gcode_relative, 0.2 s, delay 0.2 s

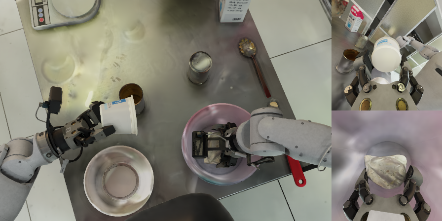R 308 -211 32, 12 32 -94, 94 -34 0, 103. L 437 45 220, 8 -99 13, -73 3 68, 79. Camera 176 -8 1159, 24 -8 -97, -32 -95 0

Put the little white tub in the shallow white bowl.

T1 G91 G1 X0.0 Y0.0 Z0.0 A0.0 B0.0 C0.0 S88.0
T2 G91 G1 X-3.8 Y2.9 Z0.8 A-2.7 B0.7 C0.4 S38.3
